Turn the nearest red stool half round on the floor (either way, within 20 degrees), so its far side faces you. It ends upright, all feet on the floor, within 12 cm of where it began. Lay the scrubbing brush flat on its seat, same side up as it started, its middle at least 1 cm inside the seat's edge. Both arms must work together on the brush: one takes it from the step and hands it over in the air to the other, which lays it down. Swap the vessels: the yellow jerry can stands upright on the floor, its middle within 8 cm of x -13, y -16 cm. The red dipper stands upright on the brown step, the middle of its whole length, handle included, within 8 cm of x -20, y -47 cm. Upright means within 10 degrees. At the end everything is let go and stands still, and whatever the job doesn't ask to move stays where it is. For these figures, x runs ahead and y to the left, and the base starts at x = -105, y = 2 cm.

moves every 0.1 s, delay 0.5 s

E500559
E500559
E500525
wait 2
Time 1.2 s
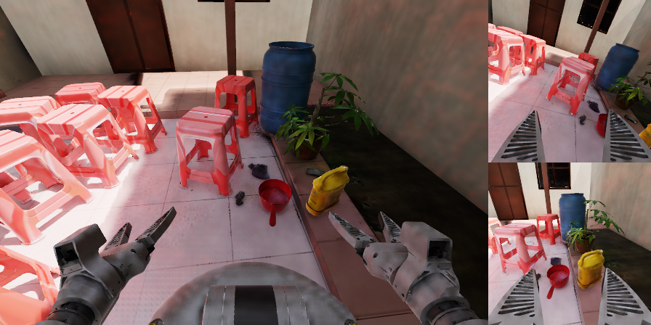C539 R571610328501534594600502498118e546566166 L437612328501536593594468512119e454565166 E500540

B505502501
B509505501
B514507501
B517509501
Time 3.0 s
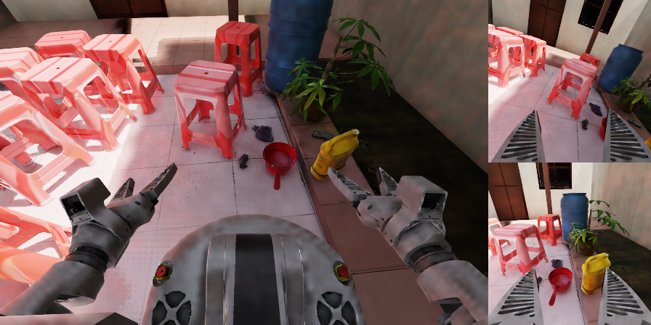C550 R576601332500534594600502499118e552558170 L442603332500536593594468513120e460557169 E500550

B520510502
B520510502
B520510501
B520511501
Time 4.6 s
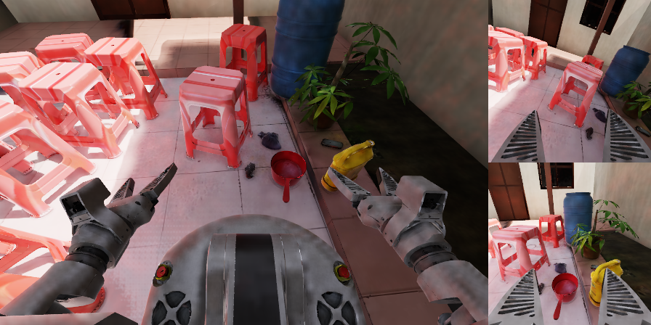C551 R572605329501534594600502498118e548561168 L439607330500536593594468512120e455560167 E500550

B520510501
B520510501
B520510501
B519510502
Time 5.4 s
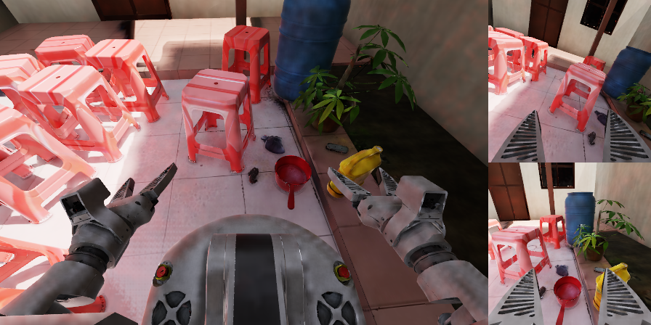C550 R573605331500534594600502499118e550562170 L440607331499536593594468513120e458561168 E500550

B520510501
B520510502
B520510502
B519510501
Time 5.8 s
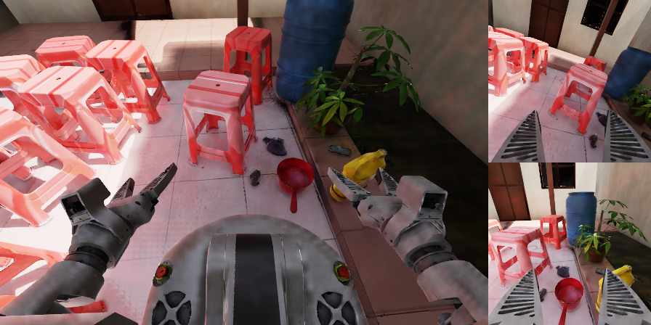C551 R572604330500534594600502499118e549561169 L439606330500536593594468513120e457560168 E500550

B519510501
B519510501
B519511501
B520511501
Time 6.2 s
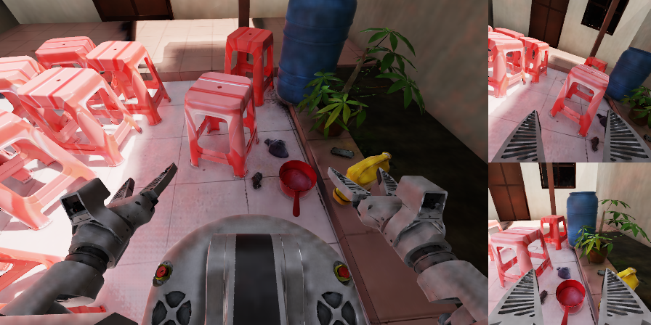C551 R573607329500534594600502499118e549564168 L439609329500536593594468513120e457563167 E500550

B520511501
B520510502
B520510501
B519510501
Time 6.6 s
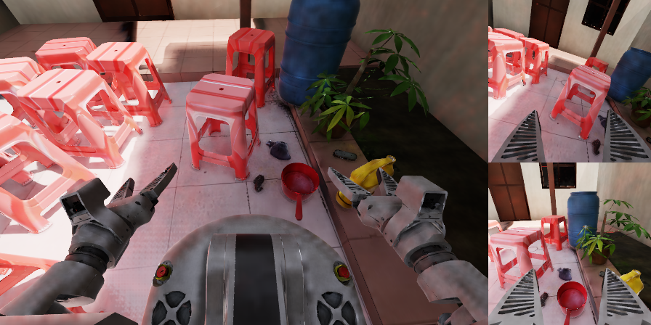C551 R571603331499534594600502500118e550560169 L438605329499536593594468514120e458559167 E500550

B519510501
B519510502
B519510502
B520511501
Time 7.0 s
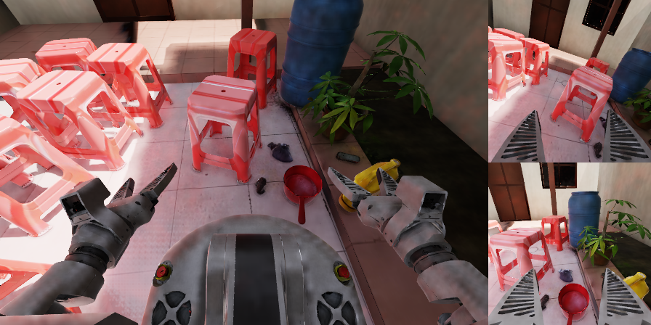C551 R566606329500534594600502500118e544563167 L433608328499536593594468513120e452561165 E500550

B520511501
B520511501
B520510501
B519510501
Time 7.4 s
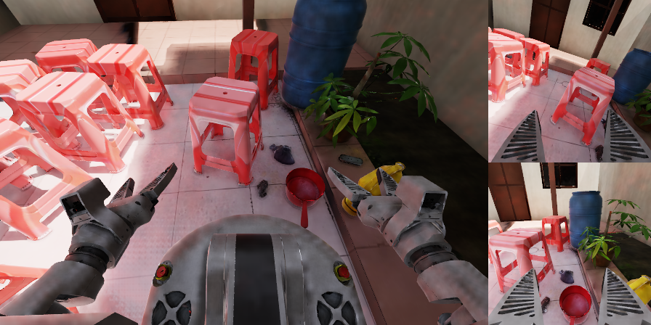C550 R573605333500534594600502500118e550562171 L439607332499536593594468513120e458561169 E500550

B519510501
B519510501
B519510502
B520510502
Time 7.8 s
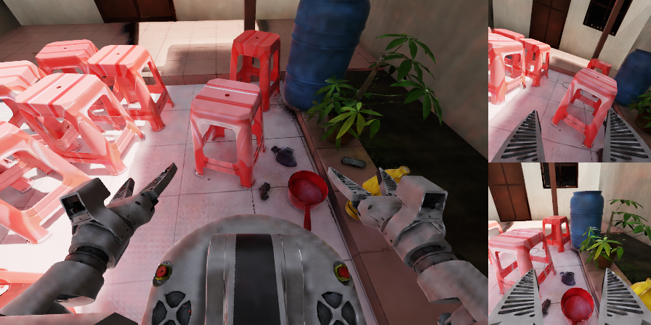C551 R572604330500534594600502499118e549561169 L439606330500536593594468513120e457560168 E500550

B520510501
B520511501
B519511501
B519511501
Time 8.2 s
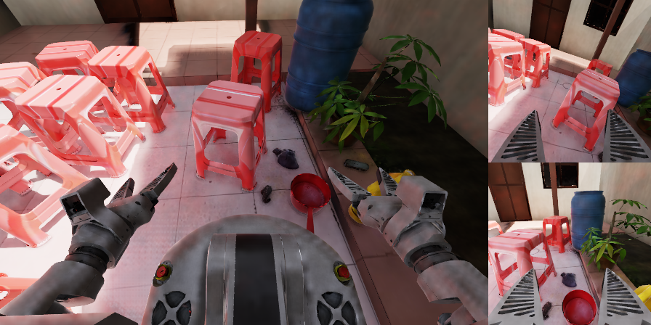C550 R573605328499534594600502500118e551562166 L439607327499536593594468514120e459561165 E500550

B519510501
B519510501
B520510501
B520510502
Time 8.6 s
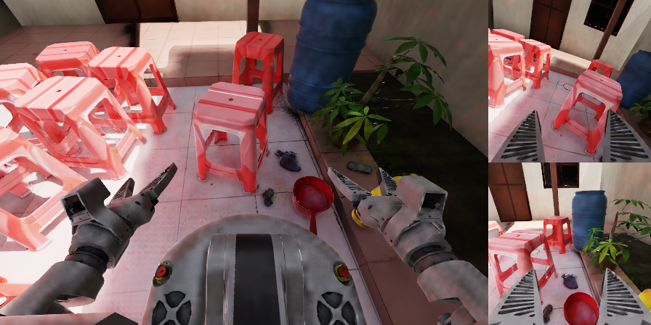C551 R574604331500534594600502499118e550561169 L441606331500536593594468513120e458560169 E500550

B520510502
B520510501
B519510501
B519511501
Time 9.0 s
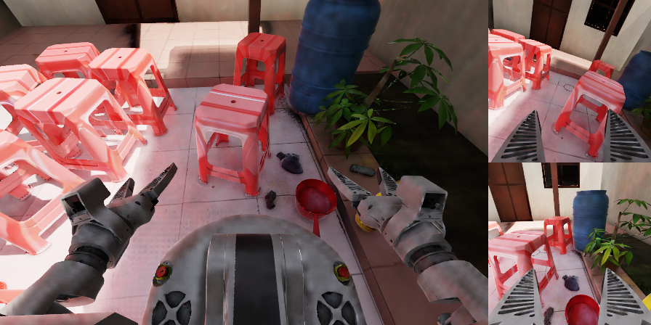C550 R572606330500534594600502500118e549563168 L438608329499536593594468513120e457561167 E500550

B519511501
B519511501
B520510501
B520510502
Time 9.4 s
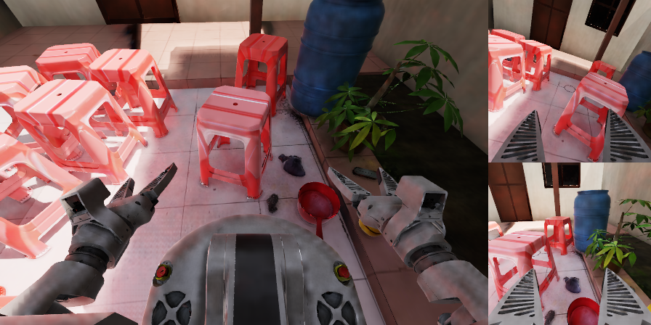C551 R574607327501534594600502498118e549564165 L440609328501536593594468512120e457562165 E500550

B520510502
B520510501
B519510501
B519510501
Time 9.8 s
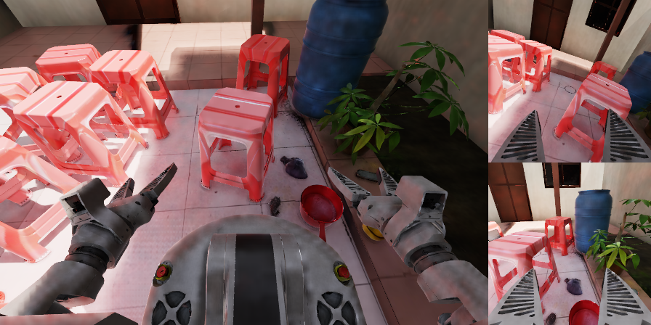C550 R573603333499534594600502500118e551560171 L439605331499536593594468514120e459559169 E500550

B519510501
B519511501
B520511501
B520511502
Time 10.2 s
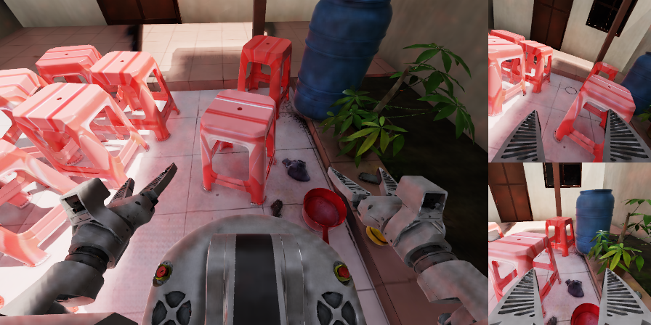C551 R578607332500534594600502499118e554564170 L444609332500536593594468513120e462563169 E500550

B520510502
B520510501
B519510501
B519510501
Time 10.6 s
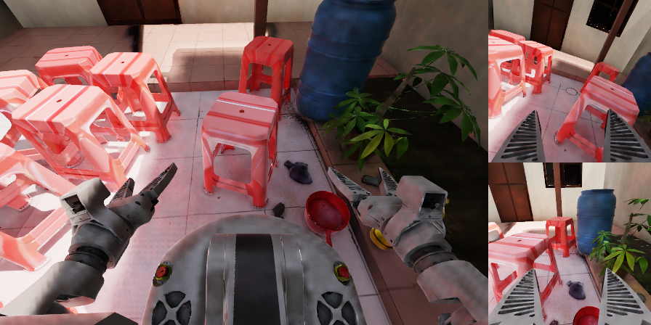C551 R573603332500534594600502500118e550560170 L439605331499536593594468513120e458559168 E500550

B519510501
B519510501
B520510502
B520511501
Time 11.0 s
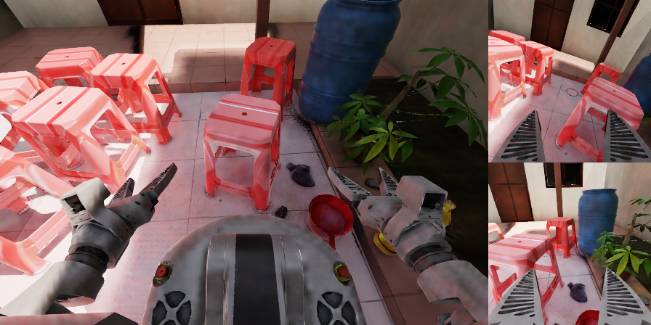C550 R570603332500534594600502500118e548560170 L437605331499536593594468513120e456559168 E500550

B520511501
B520511501
B520510501
B519510501
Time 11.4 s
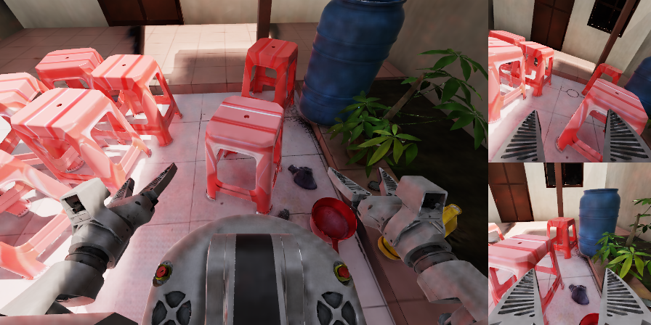C550 R572605331500534594600502499118e549562169 L438607330499536593594468513120e457560168 E500550

B519510502
B519510502
B519510501
B520510501
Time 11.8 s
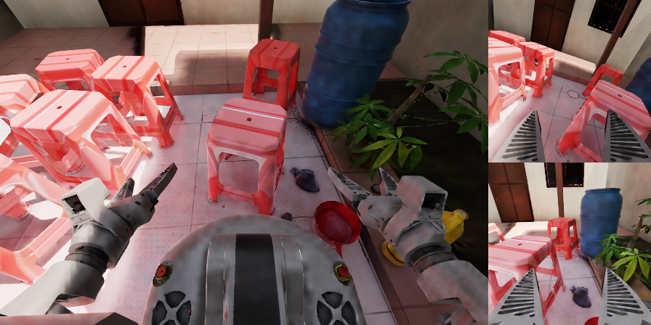C550 R571605329500534594600502499118e548561167 L437607329500536593594468513120e456560166 E500550

B520510501
B520511501
B515508501
B510506501
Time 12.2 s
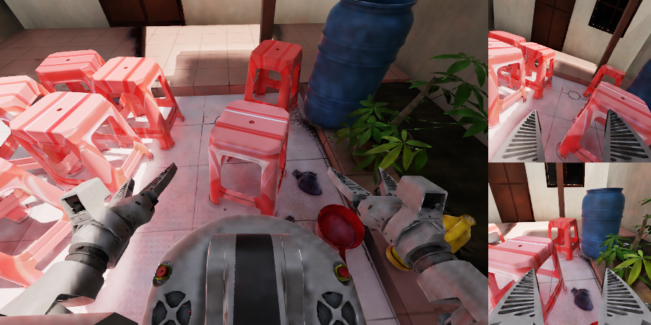C550 R572603334499534594600502500118e551559172 L439605333499536593594468514120e458558170 E500550

B506504501
hold
hold
hold
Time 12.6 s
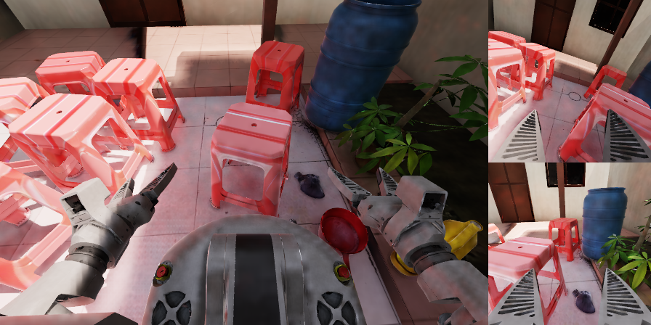C551 R572609331500534594600502499118e549565169 L438611331500536593594468513120e456564168 E500550

hold
L504506507499505502500
L507512514498511504500
L514517523498517505500e443537523
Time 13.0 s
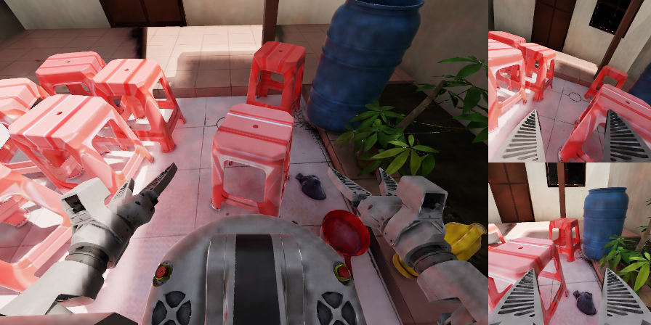C551 R572609331500534594600502499118e549565169 L439611330500536593594468513120e455565168 E500550

L517519529498520507500e432539533
L517521531497521508500
L516519531497521508500
L515518531497521508500
L514519531497521508500
L512519531497520508500
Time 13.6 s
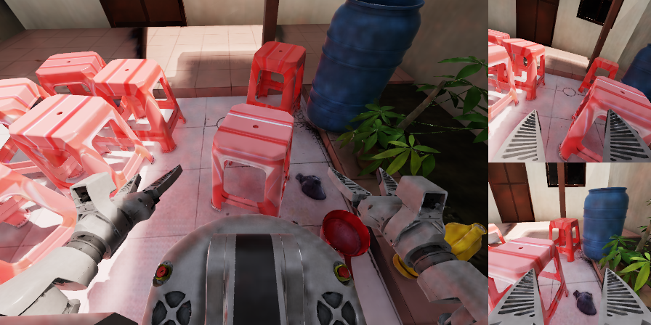C551 R572609331500534594600502499118e549565169 L441616336512539591596474498120e443574174 E500550

L512520531497520508500
L509520530497520509500
L507519531498520510500
L506517532499520510500
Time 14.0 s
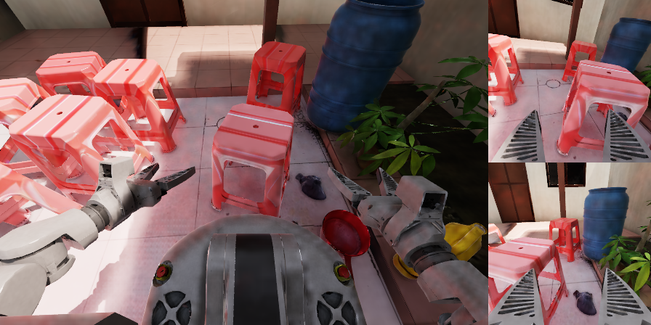C551 R572609331500534594600502499118e549565169 L448625347534546582594483471120e419585193 E500550

L505517533499519509500
L503516533499519509500
L502514534499519510500
L500511536500519510500
